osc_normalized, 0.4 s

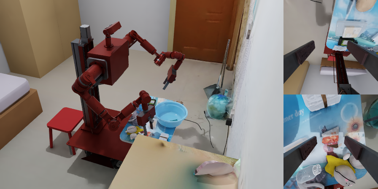R 371 -192 45, 16 -5 -99, -27 -96 0, 67. L 349 288 140, -41 -9 -91, 24 -97 -1, 80. Camera 784 -1473 1279, -28 78 -56, 94 34 0

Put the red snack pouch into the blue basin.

[0.005, 0.001, -0.066, -0.002, -0.003, 0.024, -0.45, 0.000, 0.000, 0.000, 0.000, 0.000, 0.000, -0.67]
